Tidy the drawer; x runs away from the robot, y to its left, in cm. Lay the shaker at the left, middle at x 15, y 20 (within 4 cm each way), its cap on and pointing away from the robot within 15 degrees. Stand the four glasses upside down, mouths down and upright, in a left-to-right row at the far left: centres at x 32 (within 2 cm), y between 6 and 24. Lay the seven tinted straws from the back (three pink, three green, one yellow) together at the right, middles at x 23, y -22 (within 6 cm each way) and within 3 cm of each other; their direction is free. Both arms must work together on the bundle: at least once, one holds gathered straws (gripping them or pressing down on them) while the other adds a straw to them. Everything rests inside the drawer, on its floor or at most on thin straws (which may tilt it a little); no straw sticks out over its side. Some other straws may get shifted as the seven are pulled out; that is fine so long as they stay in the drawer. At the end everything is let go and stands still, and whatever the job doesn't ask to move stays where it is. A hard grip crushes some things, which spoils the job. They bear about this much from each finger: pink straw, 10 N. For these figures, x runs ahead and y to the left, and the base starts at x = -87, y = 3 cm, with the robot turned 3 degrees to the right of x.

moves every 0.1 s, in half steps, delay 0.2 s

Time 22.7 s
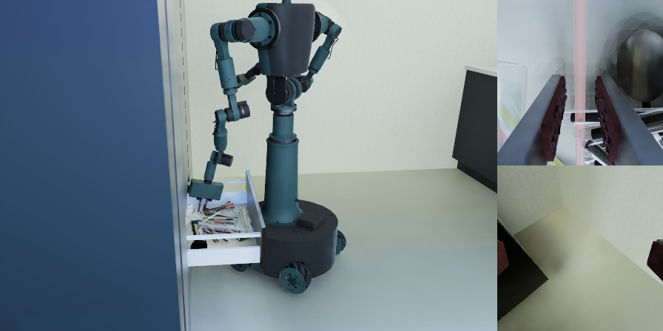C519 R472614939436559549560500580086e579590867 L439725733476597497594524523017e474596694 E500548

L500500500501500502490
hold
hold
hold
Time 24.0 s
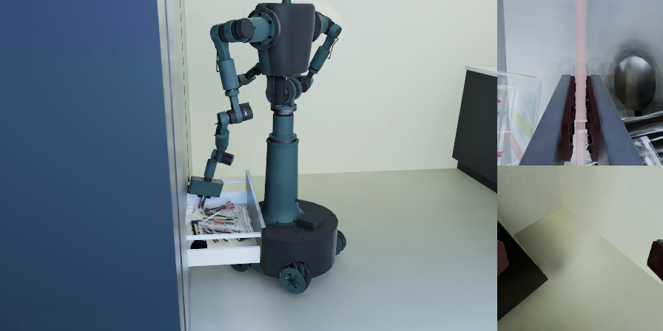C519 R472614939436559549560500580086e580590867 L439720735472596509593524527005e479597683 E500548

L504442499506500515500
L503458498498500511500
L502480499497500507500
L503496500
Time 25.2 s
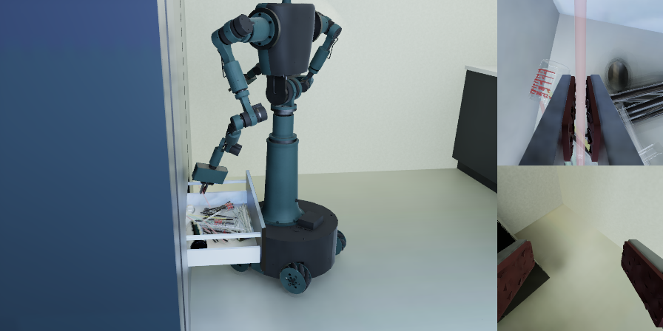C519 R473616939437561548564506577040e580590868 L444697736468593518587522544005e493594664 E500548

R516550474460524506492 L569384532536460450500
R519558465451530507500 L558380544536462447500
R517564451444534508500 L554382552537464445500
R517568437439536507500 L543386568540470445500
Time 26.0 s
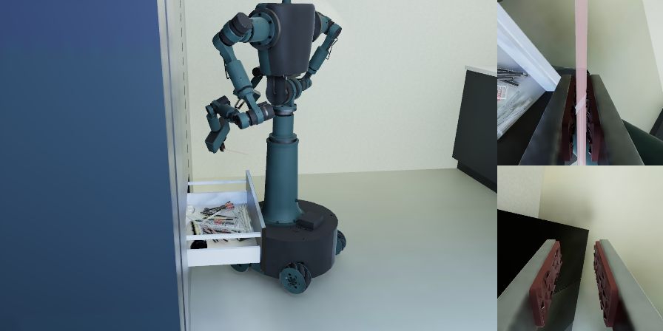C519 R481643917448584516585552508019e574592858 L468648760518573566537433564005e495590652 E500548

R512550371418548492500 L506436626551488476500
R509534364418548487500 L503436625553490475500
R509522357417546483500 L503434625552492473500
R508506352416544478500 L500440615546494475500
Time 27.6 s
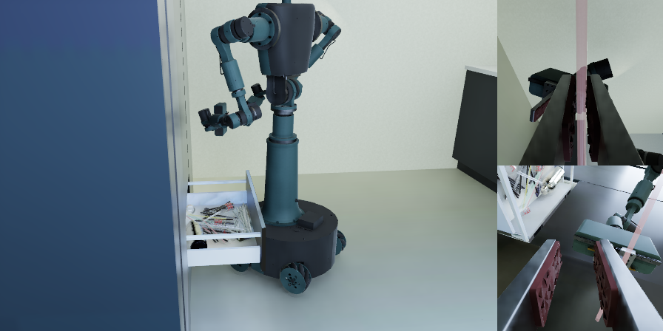C519 R490631816464517408510403478019e558588830 L470622811523500597500400500005e486597681 E500548

R506468474477498489500
R504478485485498493500
R503486490491498494500
R501494494
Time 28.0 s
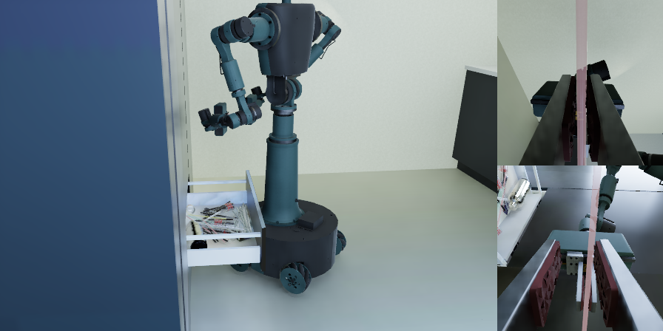C519 R491624810467504406501400496019e557587828 L470622811523500597500400500005e486597681 E500548

hold
hold
hold
R497500492
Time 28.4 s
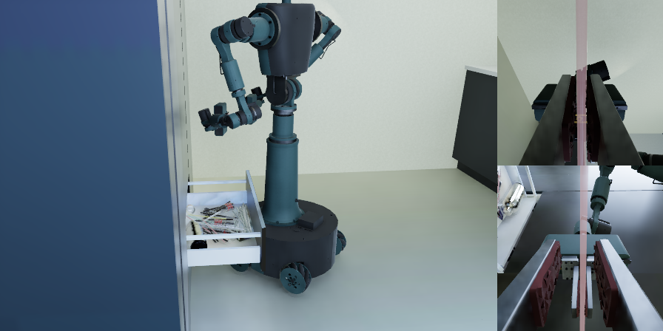C519 R491623809467502406499400498019e556587827 L470622811523500597500400500005e486597681 E500548

R495498486
R491498474
R489498464
R487498460
R487498460500500503500
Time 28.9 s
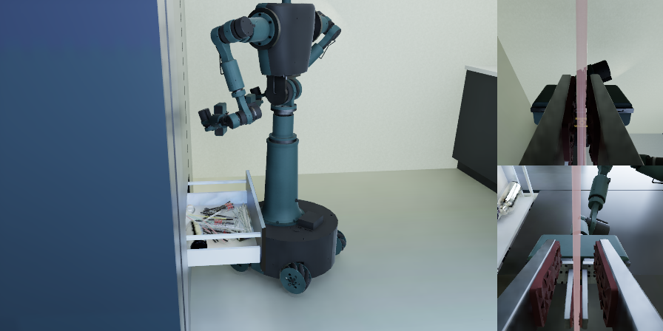C519 R489622804467501406500400499019e556586825 L470622811523500597500400500005e486597681 E500548

R489496471
R493498480
R499500491
hold
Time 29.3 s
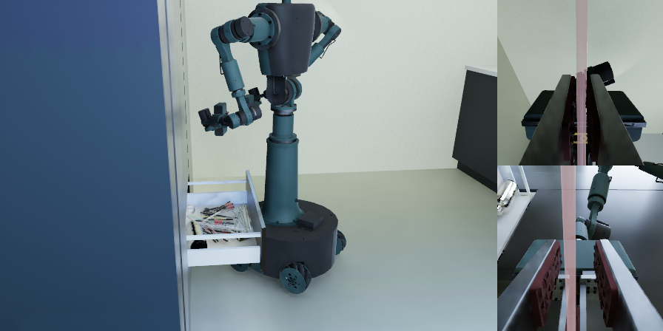C519 R486621798467501406501400499019e556585821 L470622811523500597500400500005e486597681 E500548

hold
hold
R498502501500500500488
R497504500500500500488
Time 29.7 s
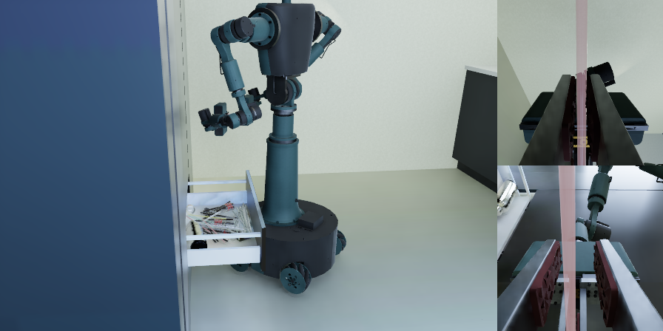C519 R486621797467501406501400499019e556585821 L470622811523500597500400500005e486597681 E500548

hold
hold
hold
hold
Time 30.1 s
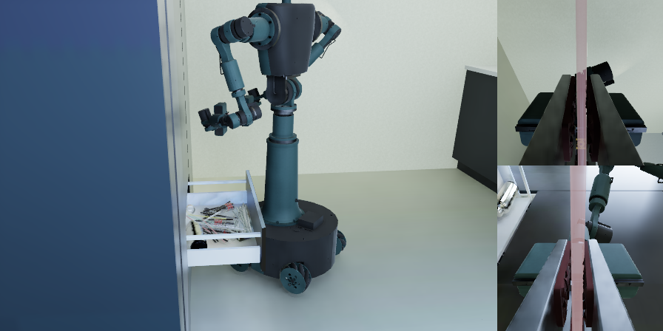C519 R486622797467501406500400499005e556585821 L470622811524500597499400500005e486597681 E500548

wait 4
L500500500500500500510
L500500500500500500510
hold
hold
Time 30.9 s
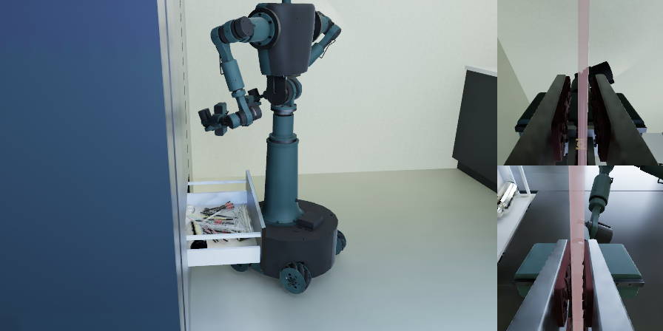C519 R486622796467501405500400499005e556585821 L470622811524500597499400500015e486597681 E500548

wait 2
L497500490
L495500479
L492512447491500504500
L491524418480500509500
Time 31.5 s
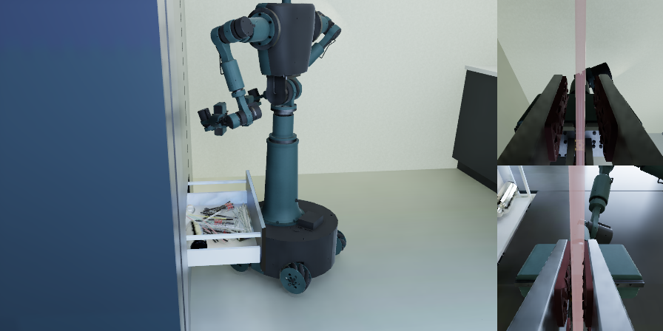C519 R486622796467501405500400499005e556585821 L469621810523499597500400499015e486597677 E500548

L495544403466502517500
L497556396455504522500
L498560391451508525500
L499564385450510526500
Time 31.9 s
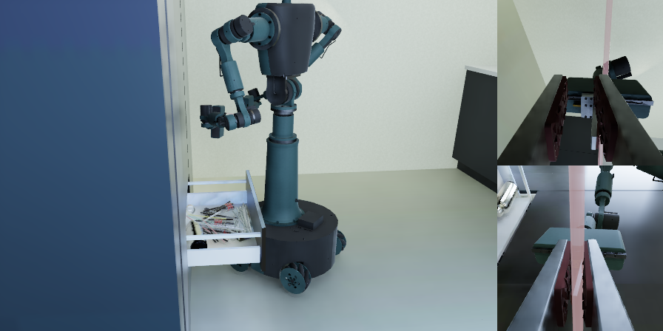C519 R486622797467501406500400499005e556585821 L468629790523525594510403523015e485594660 E500548

L497568379449510529500
L497570379448510527500
L497572379450512526500
L496572380453514526500
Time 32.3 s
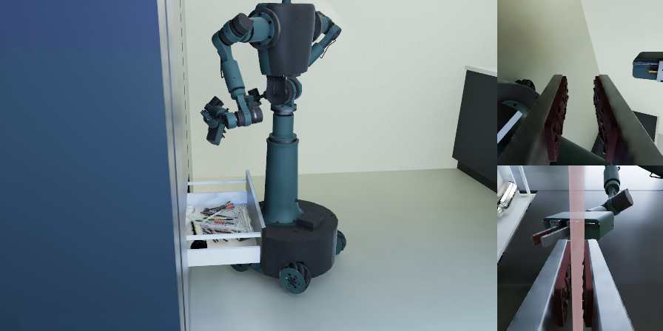C519 R486622797467501406500400499005e556585821 L467644765521563575530423556015e486588647 E500548

L497574382456514524500
L496574385459514525500
L498576386460516523500
L498576386462516522500
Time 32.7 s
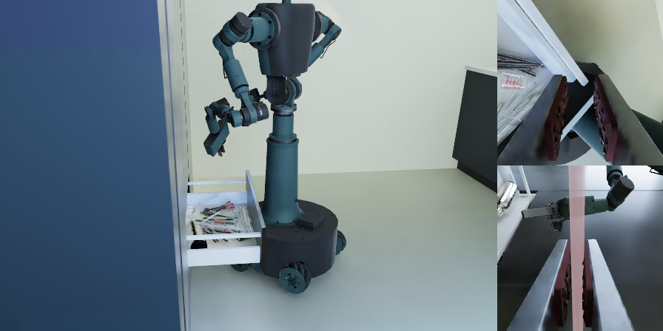C519 R486622797467501406500400499005e556585821 L466660739512587547550454573015e491585641 E500548

L496576387463516521500
L497578389463518521500
L496578390468520520500
L497578392471520518500
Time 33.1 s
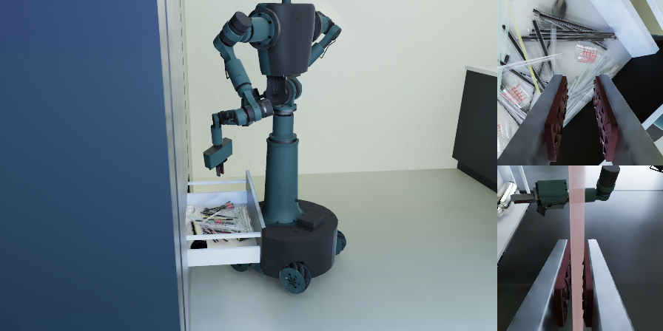C519 R486622797467501406500400499005e556585821 L465677715500598519564485575015e495582638 E500548

L498580394477520519500
L496582397482520520500
L499578405486518518500
L499570415489518515500
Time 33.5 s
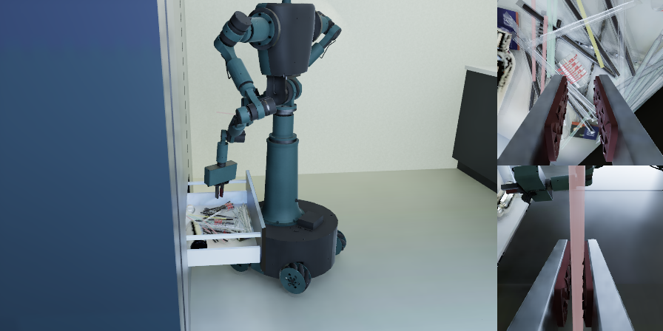C519 R486622797467501406500400499005e556585821 L464695691487599502576509565015e498581636 E500548

L497568434493514510500
L491566450496510508500
L489558474497506507500
L488546494
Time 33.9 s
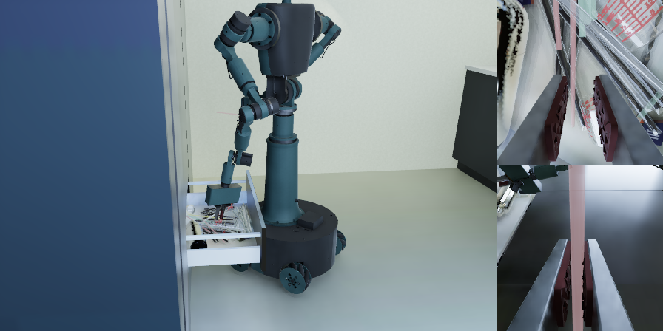C519 R486622796467501406500400499005e556585821 L464710675478598497581520555015e500581638 E500548

L494524502
L497506502
hold
hold
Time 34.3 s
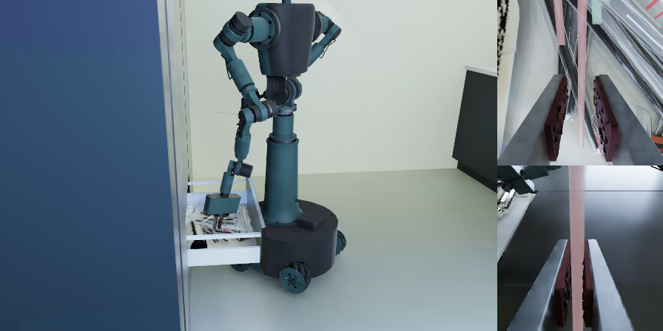C519 R486622796467501406500400499005e556585821 L462716673477597496581521555015e499584642 E500548

hold
L498502501
L497504500
L497506500
L498508501499502498500
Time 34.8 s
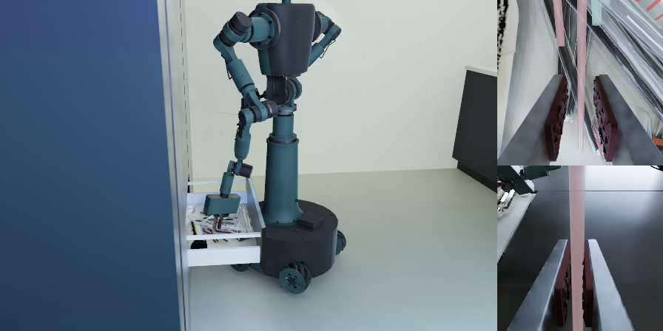C519 R486622796467501406500400499005e556585821 L462717673477597496581521555015e499584643 E500548

L498508501
L497508500
L497506500
L497506500
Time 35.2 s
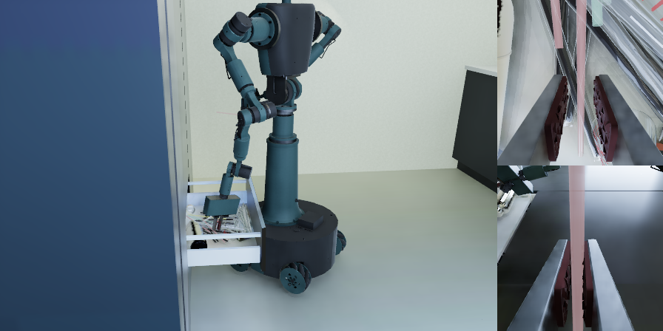C519 R486622796467501406500400499005e556585821 L462719673477597496582521554015e498585644 E500548

L499508498
L498508501
L498506501
L498506501
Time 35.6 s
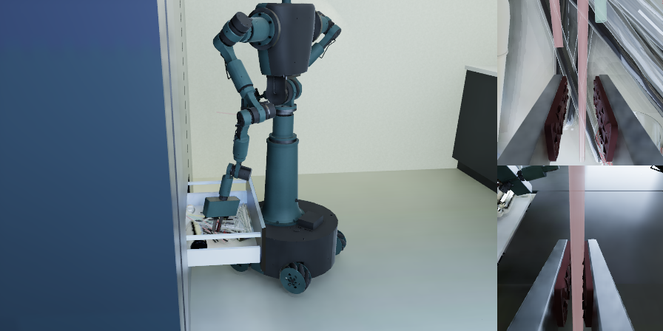C519 R486622796467501406500400499005e556585821 L461720673477597496582521554015e498586645 E500548

L497508500
L497506500
L498506501
L498508501
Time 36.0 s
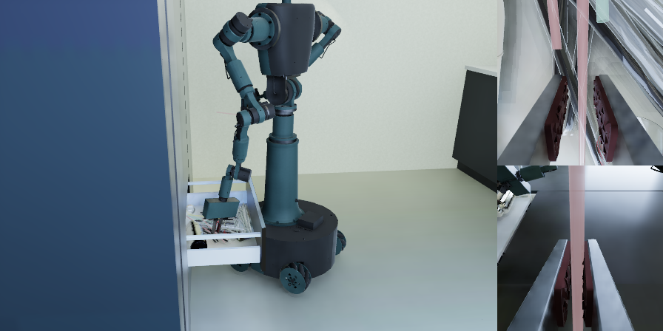C519 R486622796467501406500400499005e556585821 L461721673477597496582521554015e497587646 E500548

L498506501
L497506500
L497506500
hold
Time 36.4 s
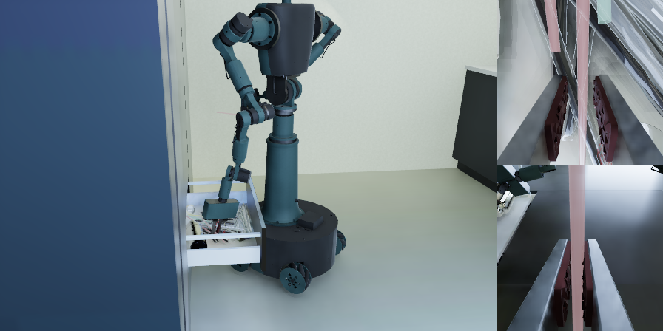C519 R486622796467501406500400499005e556585821 L461723673477597496582521554015e497587647 E500548

hold
hold
hold
L500500500500500500491
L500500500500500500491
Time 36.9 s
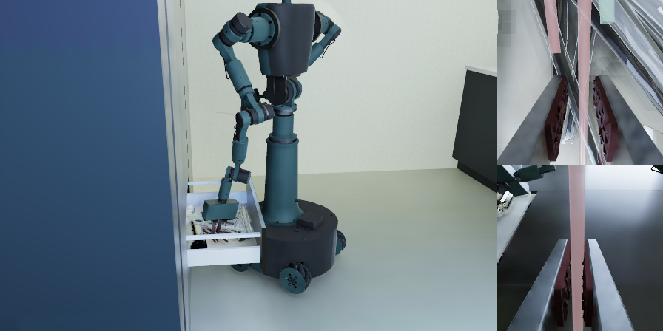C519 R486622796467501406500400499005e556585821 L460723673477597496582521554015e497588648 E500548

hold
hold
hold
hold
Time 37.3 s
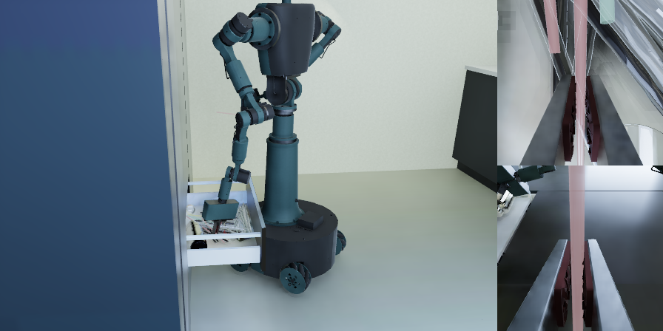C519 R486622796467501406500400499005e556585821 L460723673477597496582521554005e496588648 E500548

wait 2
L500492500495500496500
L500486500490500493500
L505468494478500486500
L508450484470500482500
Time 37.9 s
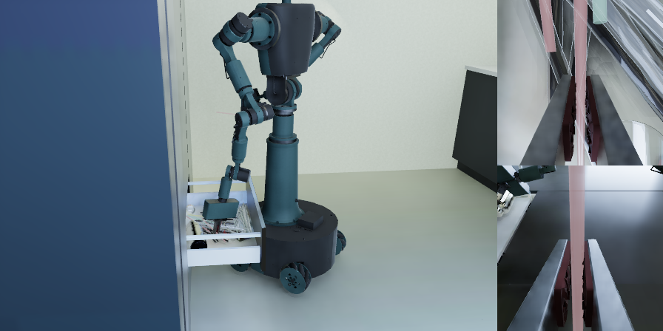C519 R486622796467501406500400499005e556585821 L461722674480598492582521554005e495587647 E500548

L527444459477500485500
L541442434482498488500
L541460434490500493500
L531476451
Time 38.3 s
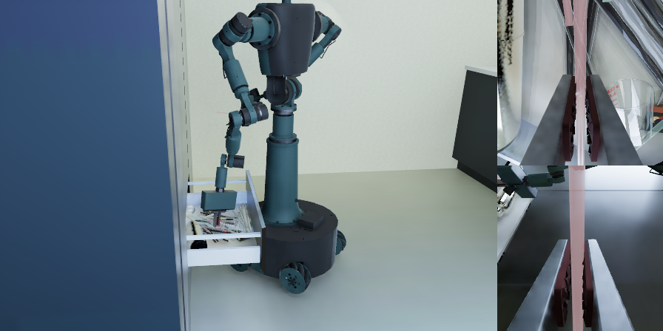C519 R486622797467501406500400499005e556585821 L465710666491596475584521550005e491585641 E500548

L517488473
L506498491
hold
hold
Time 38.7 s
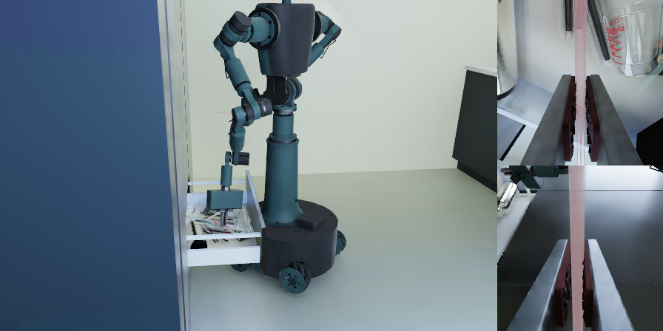C519 R486622797467501406500400499005e556585821 L470707659493596474585520549005e493581635 E500548

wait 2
L498490518503496498500
L498478536505492494500
L497458568513486488500
L496440598520482483500
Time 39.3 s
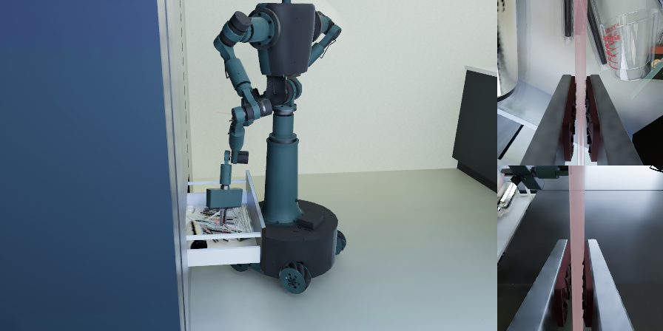C519 R486622797467501406500400499005e556585821 L470705663495597476584517552005e492580634 E500548

L498432612526480484500
L501430619533478484500
L504430615534478483500
L505426617534478483500
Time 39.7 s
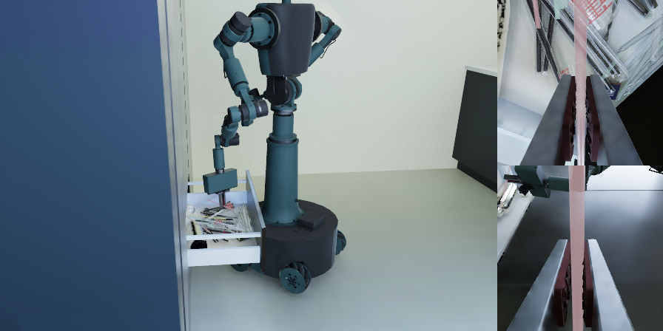C519 R486622797467501406500400499005e556585821 L470690687510599496575495566005e489580633 E500548

L506426619536480484500
L504426620537480483500
L505426617539480482500
L506426619539480482500
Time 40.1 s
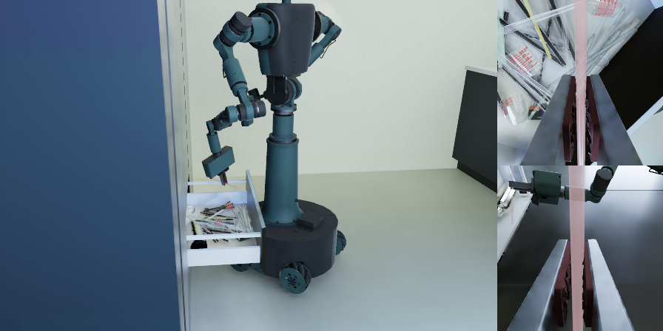C519 R486622797467501406500400499005e556585821 L471674713521595525562467571005e487580633 E500548

L509424619540480481500
L508424617540482481500
L508424617542482480500
L508424617542482480500
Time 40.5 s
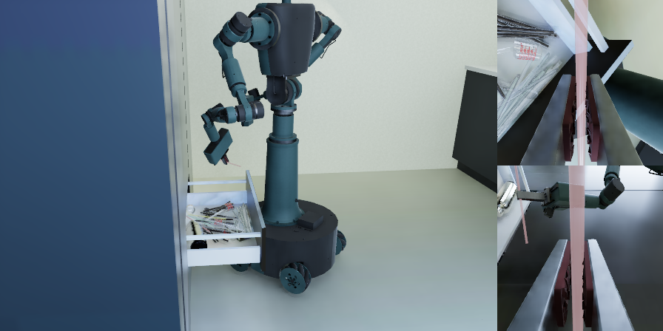C519 R486622797467501406500400499005e556585821 L472658738527579555545439565005e486582636 E500548

L508424617543484477500
L509424619544486476500
L509422619546486475500
L510422618547488474500
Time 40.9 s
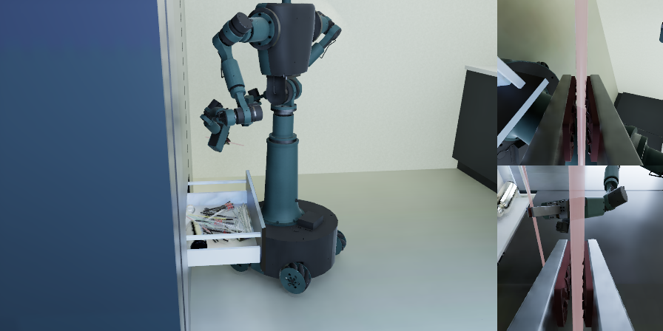C519 R486622797467501406500400499005e556585821 L474641764530551581526414544005e484586643 E500548

L512428614549492472500
L514432613549492472500
L514448596537494479500
L514466581522498487500
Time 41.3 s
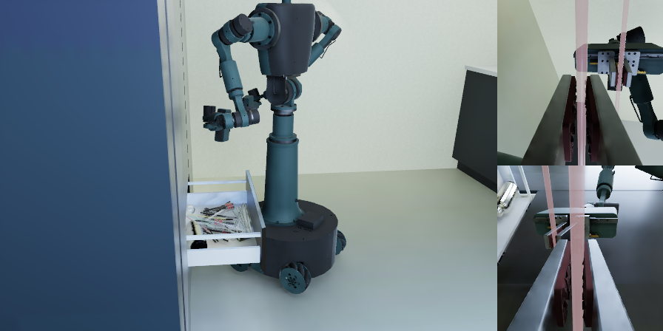C519 R486622797467501406500400499005e556585821 L477626789530512595506401511005e484592657 E500548

L507480544511500495500
L499494508
hold
hold
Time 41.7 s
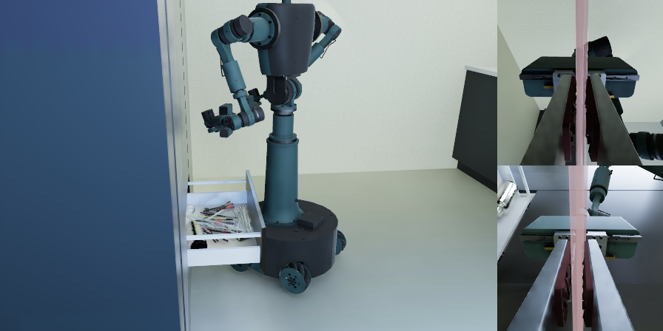C519 R486622797467501406501400499005e556585821 L479621800530500595500400500005e488596669 E500548

hold
R500500500500500500507
R500500500500500500508
hold
hold
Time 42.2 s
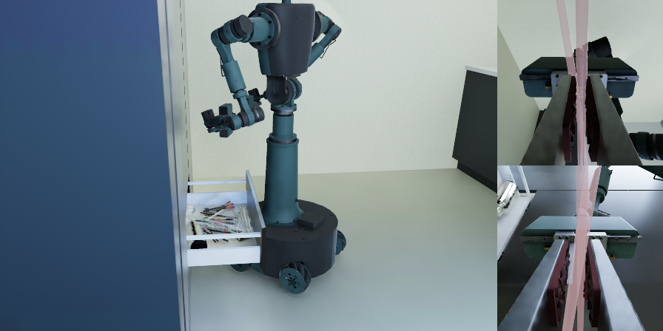C519 R486622797467501406501400499012e556585821 L479621800530500595500400500005e488596669 E500548

hold
hold
L503500508
L505500514
L508500521
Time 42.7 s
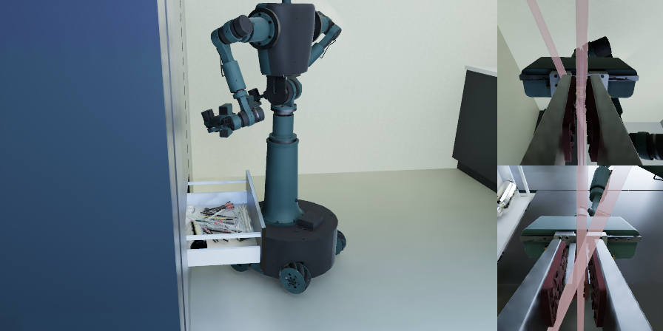C519 R486622797467501406501400499012e556585821 L479622800530500595500400501005e488596670 E500548

L511500526
L508500521
L505500514502498499500
L503500508
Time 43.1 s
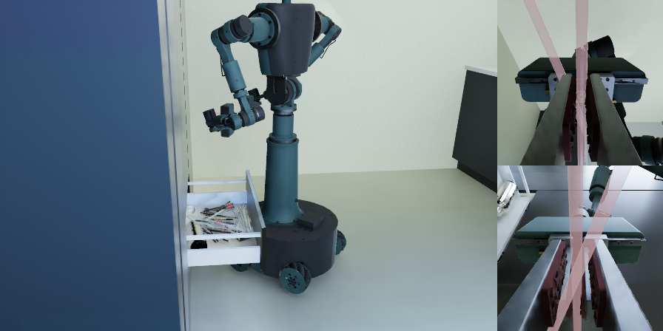C519 R486622797467501406501400499012e556585821 L481622804530500595500400500005e489596673 E500548

hold
hold
hold
R500500500500500500494
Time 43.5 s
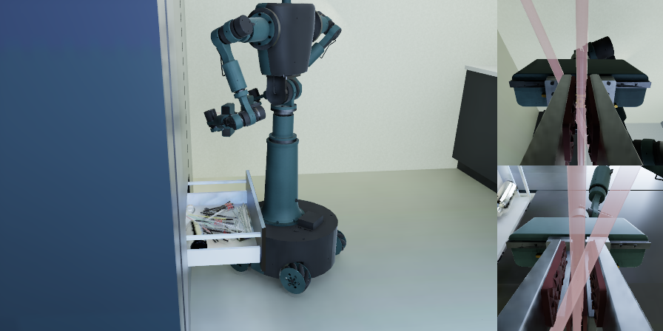C519 R486622797467501406501400499012e556585821 L482622805529500596500400500005e490596674 E500548

R500500500500500500494
hold
hold
hold
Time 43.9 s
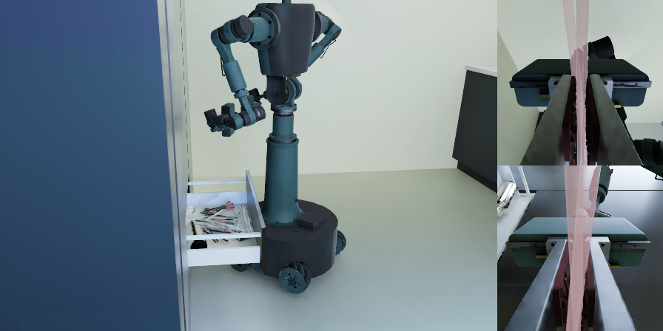C519 R486622797467501406500400499006e556585821 L482622805529500596500400500005e490596674 E500548

hold
R500500500500500500507
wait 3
L499500498500500500540
L500500500500500500540
L500500500500500500540
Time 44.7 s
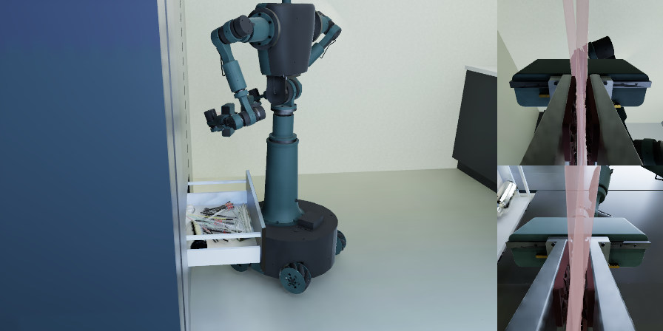C519 R486622797467501406501400499006e556585821 L482622805529500596500400500019e490596675 E500548

L500500500500500500540
L500500500500500500531
L499500498500500500514
hold
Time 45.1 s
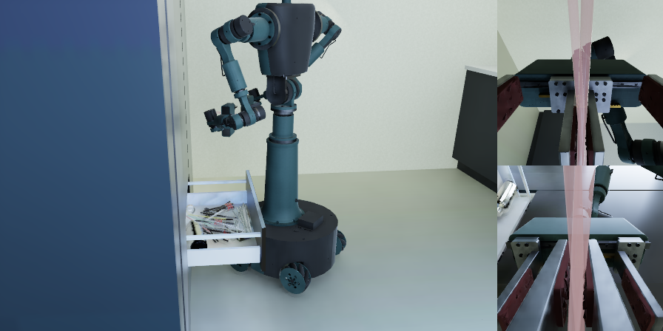C519 R486622797467501406501400499005e556585821 L482622805529500596500400500083e490596675 E500548

hold
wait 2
L496500488
L493500473
L487514443487500506500
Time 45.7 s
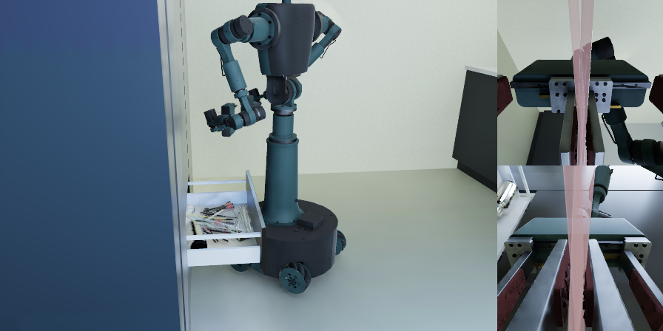C519 R486622797467501406501400499005e556585821 L481621805529499596500400499085e489596672 E500548

L481532415475502513500
L481550398462504522500
L483562394451504528500
L482568385447508533500
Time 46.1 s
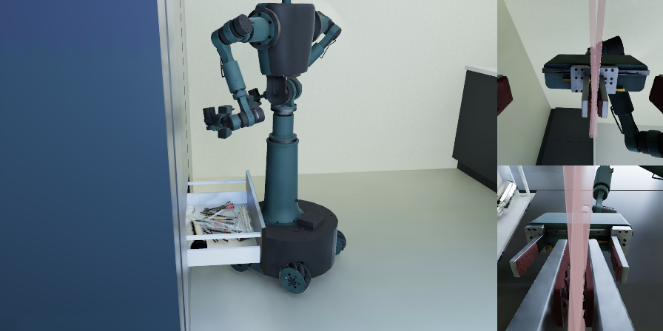C519 R486622797467501406501400499005e556585821 L477627789529519594508402517085e487593659 E500548

L481570381446510531500
L479572377447510533500
L475574375448512534500
L476572377452514532500
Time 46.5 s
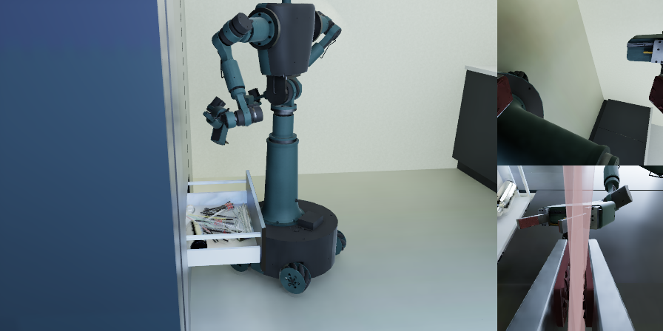C519 R486622797467501406501400499005e556585821 L473642764525560576531421553085e486587644 E500548

L476570377454516533500
L476568377457516533500
L476568377459518532500
L476568377459520529500
